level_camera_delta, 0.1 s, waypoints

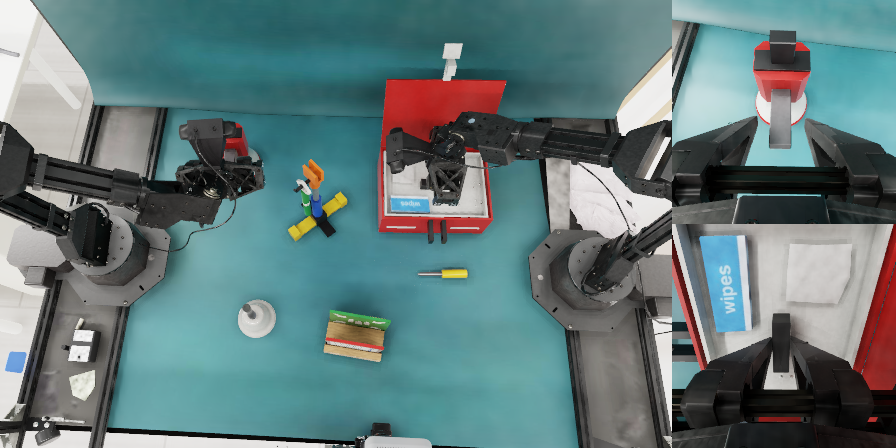R 201 904 418, -5 100 -1, 2 1 100, 16. L -209 848 431, -4 71 71, 100 -1 7, 41. Camera 988, 0 94 34, 100 0 0

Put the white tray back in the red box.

R501500500501500500484 L501501500499500500501
